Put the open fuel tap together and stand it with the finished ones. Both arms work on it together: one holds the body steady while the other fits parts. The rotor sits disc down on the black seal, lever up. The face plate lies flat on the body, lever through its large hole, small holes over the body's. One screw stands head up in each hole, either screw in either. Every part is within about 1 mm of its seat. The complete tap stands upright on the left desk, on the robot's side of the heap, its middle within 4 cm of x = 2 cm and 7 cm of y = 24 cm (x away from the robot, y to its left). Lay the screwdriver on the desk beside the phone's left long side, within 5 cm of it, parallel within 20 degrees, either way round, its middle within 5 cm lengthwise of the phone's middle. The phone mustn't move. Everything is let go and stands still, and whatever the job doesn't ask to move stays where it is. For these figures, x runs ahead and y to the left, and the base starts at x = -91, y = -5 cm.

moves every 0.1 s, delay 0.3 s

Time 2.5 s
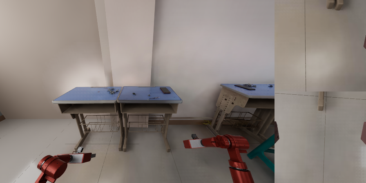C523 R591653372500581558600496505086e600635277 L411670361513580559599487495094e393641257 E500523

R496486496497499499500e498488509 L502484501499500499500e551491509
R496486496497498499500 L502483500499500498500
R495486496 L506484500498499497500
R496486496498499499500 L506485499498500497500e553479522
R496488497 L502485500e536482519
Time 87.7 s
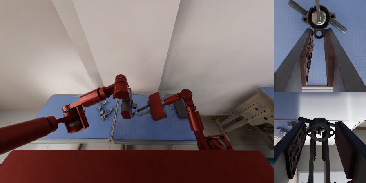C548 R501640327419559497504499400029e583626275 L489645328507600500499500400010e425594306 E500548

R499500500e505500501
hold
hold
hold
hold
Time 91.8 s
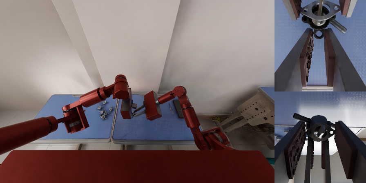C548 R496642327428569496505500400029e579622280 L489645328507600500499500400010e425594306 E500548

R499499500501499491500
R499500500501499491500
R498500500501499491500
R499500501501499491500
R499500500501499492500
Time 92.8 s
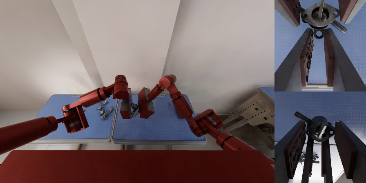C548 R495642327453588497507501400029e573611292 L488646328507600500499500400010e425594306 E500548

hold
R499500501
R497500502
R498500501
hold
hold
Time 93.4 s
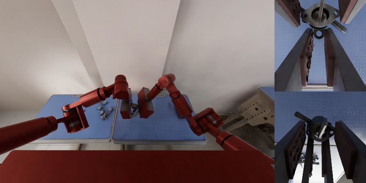C548 R495642327453588497507500400029e573610293 L488646328507600500499500400010e425594306 E500548

hold
hold
R500501501
R499501502
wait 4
R502501500
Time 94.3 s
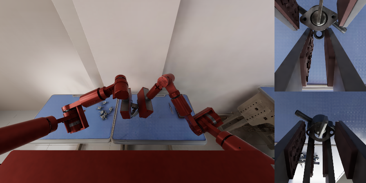C548 R494642327453588496508500400029e572609293 L488646328507600500499500400010e425594306 E500548

R503502500
R502501500
hold
hold
hold
hold
R501500499
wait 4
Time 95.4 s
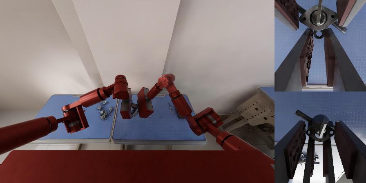C548 R494642327453588497508501400029e573610293 L488646328507600500499500400010e425594306 E500548

R500500500500500500514
R500500500500500500509
hold
hold
hold
hold
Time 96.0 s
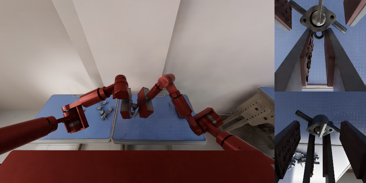C548 R494642327453588497508500400039e573610293 L488646328507600500499500400010e425594306 E500548

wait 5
R502495501
R503491501
R504491501
R505492501
R506493501500500500492
R507493501500500500492
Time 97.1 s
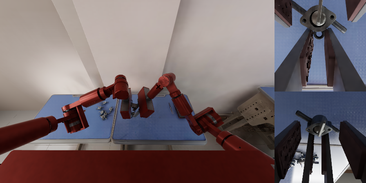C548 R495641327453588496508500400039e573609294 L488646328507600500499500400010e425594306 E500548

R507492501500500500491
R508492501500500500494
R504496500
hold
hold
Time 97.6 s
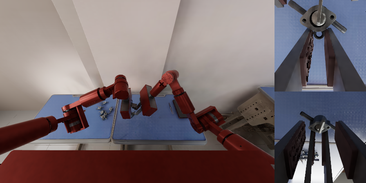C548 R499637328453588496509500400029e574608295 L488646328507600500499500400010e425594306 E500548

hold
R500499500511479501500
R500499500522459501500
R501500501525454501500
R501500501525453502500
R501500501524453502500
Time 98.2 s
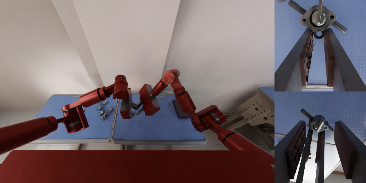C548 R500636327453588496538516409028e577607297 L488646328507600500499500400010e425594306 E500548

R501500501524453502500e506496505
R500500501525453502500e503497503
R500500500525453501500
R500500500524453501500
R500499500524453502500
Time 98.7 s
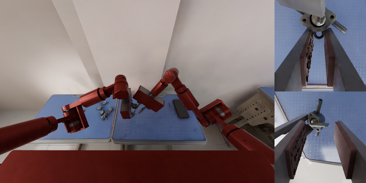C548 R500636328453588496588547488028e583604301 L488646328507600500499500400010e425594306 E500548

R501500500524453502500e503499501
R501500501525453502500e500501499
R500500501524454502500
R500500500524454502500
R501499500525453502500
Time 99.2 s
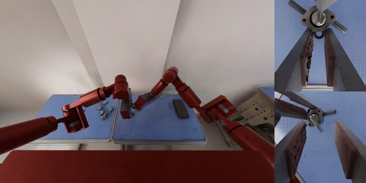C548 R500636329454588496553532579028e586601304 L488646328507600500499500400010e425594306 E500548

R501500500525453501500e499501499
R500500501525453502500e496503497
R499500500524454502500
R500500500524453502500
R500500501524453502500
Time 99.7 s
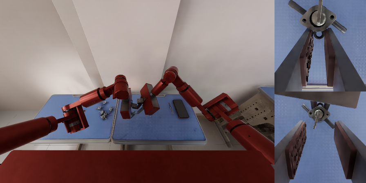C548 R500635329454589496476491597028e588600305 L488646328507600500499500400010e425594306 E500548

R501500500524454501500e497502498
R501500500525454501500e495505496
R499500499513474501500
R499500500503494501500
hold
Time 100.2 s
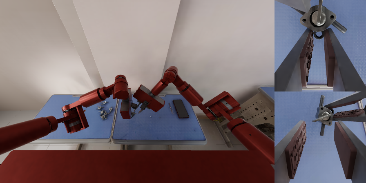C548 R500635329454589497415457530028e589598306 L488646328507600500499500400010e425594306 E500548

hold
hold
R502501502500500499500e498499500
R507506508502498496500e493500499
R513512514504496492500e487502497
R519516515504494489500e482503495
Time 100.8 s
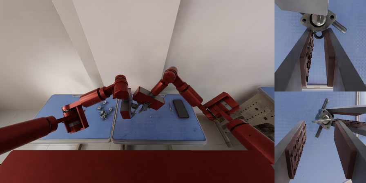C548 R500636329454589497412455514028e587599305 L488646328507600500499500400010e425594306 E500548

R526520513503493486500e480504493
R530523507500491484500e478504492
R532523499497490483500e476504491
R533522490494489484500e477504490
R531519483491489485500e480503491
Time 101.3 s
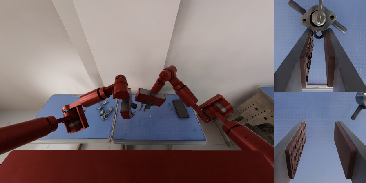C548 R512645336475597498403475500028e580600303 L488646328507600500499500400010e425594306 E500548

R526514480490491487500e482501492
R519509482492493491500e486501493
R511505488495496495500e492501495
R504501495498498498500e497500499
hold
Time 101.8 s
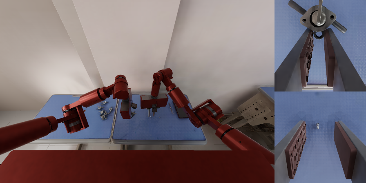C548 R526654329500599483401498485028e571602299 L488646328507600500499500400010e425594306 E500548

hold
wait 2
R499501500500497500495
R498503501500493500495
R498502501500495500500
R498502500500495500494
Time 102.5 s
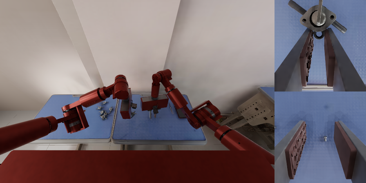C548 R528655327504598480402500481027e569602298 L488646328507600500499500400010e425594306 E500548

R498503500500492500494e505495507
R498504500500492500494e507494508
R500503501500493500495
R500502501500496500500
R500503501
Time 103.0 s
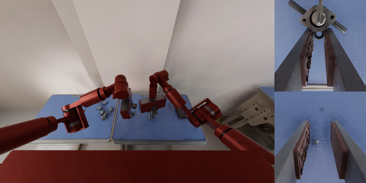C548 R526656326506598480405500468019e569601299 L488646328507600500499500400010e425594306 E500548

R500504500
R500504500
R500503500500498500500e506496505
Re506496505
hold
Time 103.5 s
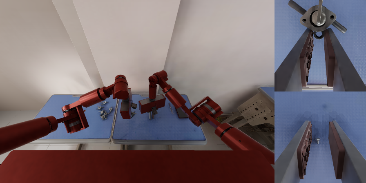C548 R526657327507598481406500465017e570600300 L488646328507600500499500400010e425594306 E500548

hold
hold
R501500502
R501500504
R501500504
R501499503
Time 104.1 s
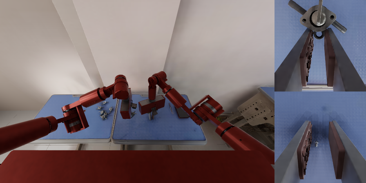C548 R526658326507598480407500464017e571599301 L488646328507600500499500400010e425594306 E500548

hold
hold
hold
hold
R500502500500501500495
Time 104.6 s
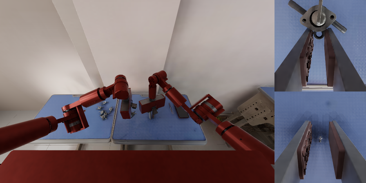C548 R527658328508598481407500464017e571599302 L488646328507600500499500400010e425594306 E500548

R500503500500503500495
R500503500
R500503500
hold
hold
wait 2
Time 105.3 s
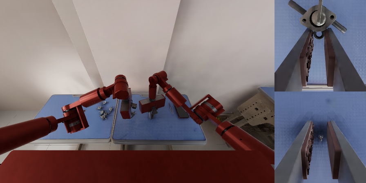C548 R526659328507598481406500466013e571599301 L488646328507600500499500400010e425594306 E500548

R500500500500500500488
R500500500500500500488
hold
hold
hold
R499495499
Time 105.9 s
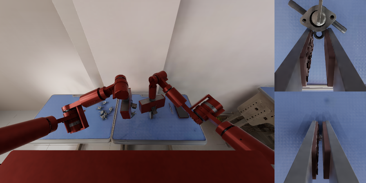C548 R526659328506598481406499465003e571598302 L488646328507600500499500400010e425594306 E500548

R498490499
R498490499e503492506
R499491500e504492506
R500491501
R500491500
R500495500
hold
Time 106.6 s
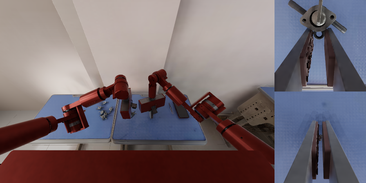C548 R526655328507598480406500466003e572597303 L488646328507600500499500400010e425594306 E500548

hold
hold
R501495500501508500498 L497497501499495500490
R502490500503516500498 L493495501499490500490
R500487500505516505498 L492494501500489500490
R498487500507514510498 L493493502500489500490
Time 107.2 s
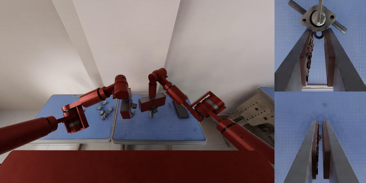C548 R526654328507598481405500468003e572597303 L488645328507600500500500400010e425595306 E500548

R497488500507512513498 L493493502500488501490e502505496
R496488500507510514498 L493494501500489501490e503505496
R497493500504506508498e505516489 L497497500500494500490
R497493500505504509498e505517486 L496496501500493500490
R494489499508504514498 L494494502500490500490
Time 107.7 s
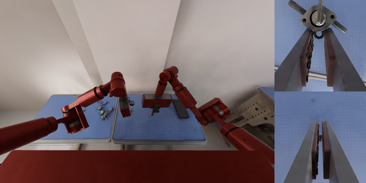C548 R525646328485599493401485495003e581605300 L484642329506600501523500403010e425596305 E500548

R495489499509504516498 L493493502500489500490
R493489498509503517498 L493493501500488500490
R492489499509503517498 L494493501500488500490
R492489499510503517498 L495493501500489500490
R491490498510503516498 L494493501500489500490
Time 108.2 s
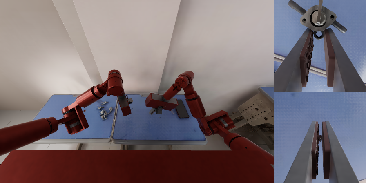C548 R522640328462592508408462497003e588616290 L481638330506600502540500408010e425596305 E500548

R491491498509503516498 L494493501500489500490e494497504
R491492498509503517498 L493493501500489500490e493496504
R492494498509503517498 L493493502501489500490
R493495498509503516498 L493493502501488499490
R493495499509503516498 L493493502500488499490
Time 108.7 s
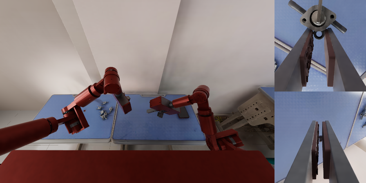C548 R517635328439575525422438494003e595626276 L479635330506600503557499418010e424596305 E500548

R493497499509503517498 L493494501500489500490e494496504
R493498498509503517498 L493493501500489500490e493494505
R491497497507504517498 L495496501500494500490
R490496497505504518498e518502464
R491496497502504519498e522499474
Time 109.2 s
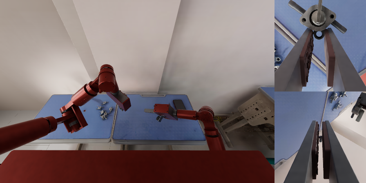C548 R512631327420543541446418482003e602635250 L475631331506600506575500433010e423596306 E500548

R494498498499505518498
R492497499494505517498 Le495495504
R493498499492504517498e537492515 Le494494504
R493497500489503515498e528494517
R497500503486502512498e505498506
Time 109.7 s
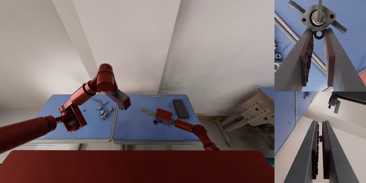C548 R508629327414515549475404485003e611636237 L474631331505600505575499434010e422595306 E500548

R492497500484502511498
R491499498483502510498
R491498498484501510498
R492498499484501510498e492502500
R492498500484501509498e490502500
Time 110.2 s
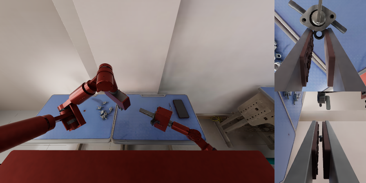C548 R504627327414507550498401511003e616635240 L474631331505600505575500434010e421594307 E500548

R492497500484501509498
R491497500484502510498
R491498500483502510498 Le496496503
R491499500483501510498 Le496496503
R491498500484501509498
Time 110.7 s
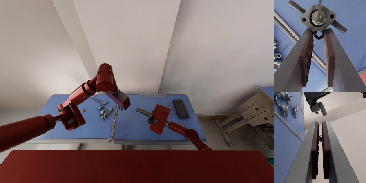C548 R500626327414507550514409538003e611636239 L474631331505600505575500434010e420594307 E500548

R491498500484501509498
R492498500484501510498
R492498500483502510498
R492499501484502509498
R495499501491501505498
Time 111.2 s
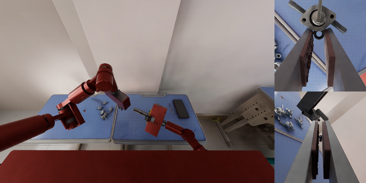C548 R495626327413507549532431565003e602637236 L474631331505600505576500435010e419593308 E500548

R495499500492500505498
R494499500489500507498
R494498501489501506498
R495498501490501505498e485499495
R496499501491501505498
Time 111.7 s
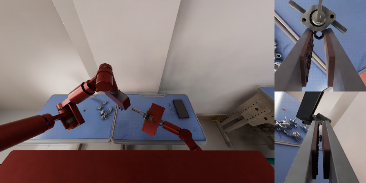C548 R492625327413507549541453578003e595637234 L474631331505600505575500434010e419593308 E500548

R496499501492501505498
R496499501493500505498
R496499501493500505498
R496499501492501504498
R496498501492501504498
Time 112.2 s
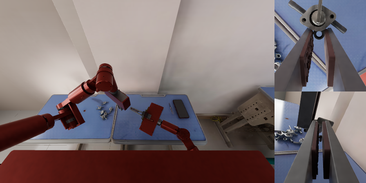C548 R490625328413507550545468583003e590637232 L474631331505600505575500434010e419593308 E500548

R496499501493501504498
R497499501495500503498
R497499501494500504498
R497499501493501504498
R497499501493501504498
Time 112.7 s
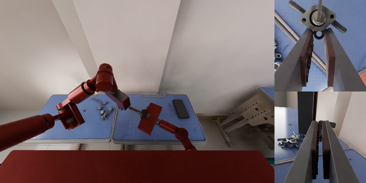C548 R488624328413507550548483586003e586637232 L474631331505600505575500434010e419593308 E500548

R497499502493500504498
R497498501494500504498
R498499500497500502498
hold
hold
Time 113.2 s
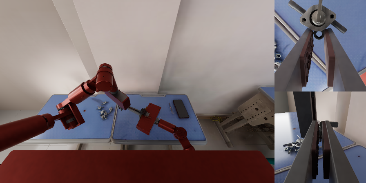C548 R487624329413507549549499587003e583636232 L474631331505600505575500434010e419593308 E500548

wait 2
R495497503e506501510
R487494509e518503530
R486495510e521502535
R494498506e512501519
hold
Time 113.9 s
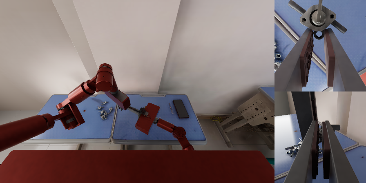C548 R485623330413507549549502587003e583636234 L474631331505600505575500434010e419593308 E500548

hold
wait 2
R499500501
R498500502
R497501503
R496500503
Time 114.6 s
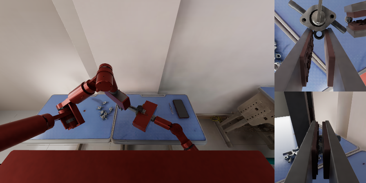C548 R482622332413507549549501587003e588637242 L474631331505600505575500434010e419593308 E500548

R496500503
R497500502
R499502501
R500503501
R501503501
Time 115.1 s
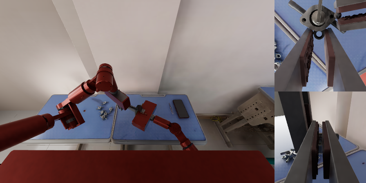C548 R481623333413507549549501587003e587637243 L474631331505600505575500434010e419593308 E500548

hold
hold
hold
hold
R498501500
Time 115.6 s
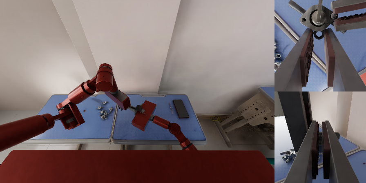C548 R481624334413507549549501587003e587637243 L474631331505600505575500434010e419593308 E500548

R497501499
R499502499
R500503500
R501504500
R501503500
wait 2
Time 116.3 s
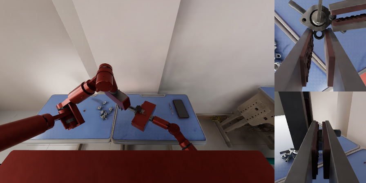C548 R480625333413506549549501587003e587637243 L474631331505600505576500434010e419593308 E500548

hold
hold
R500500500500500500514
R500500500500500500508
hold
hold
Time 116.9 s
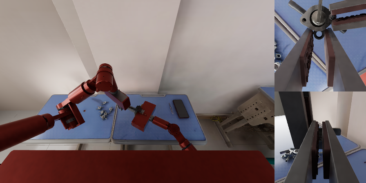C548 R480625333413506549549501587009e588637243 L474631331505600505576500434010e419593308 E500548

hold
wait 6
R502498500
R503495499
R504496498
R505497498
